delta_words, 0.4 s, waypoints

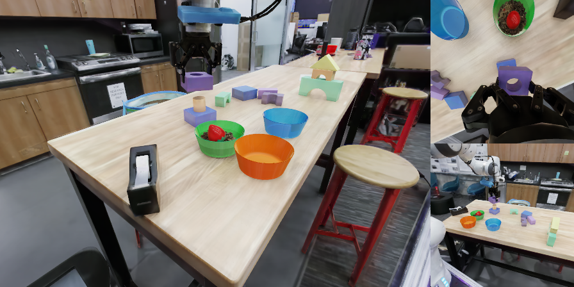R -55 138 616, -3 100 -2, -93 -4 -36, 74. Camera 266, -1 49 87, 100 1 0

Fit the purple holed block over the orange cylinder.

R right 3 down 19 away 1 tipaway 1 cw 1 tipright 2 close 41
